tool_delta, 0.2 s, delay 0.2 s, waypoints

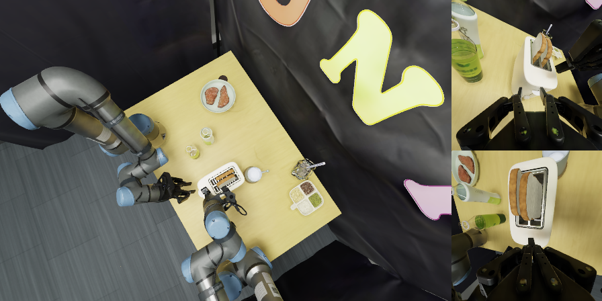R -78 947 -59, -17 95 27, 50 32 -80, 0. L -171 985 -32, 75 66 10, 47 -43 -77, 42. Camera 1158, 0 99 15, 100 0 0

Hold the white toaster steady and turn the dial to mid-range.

R499498524503501504499 L388492565490508493499
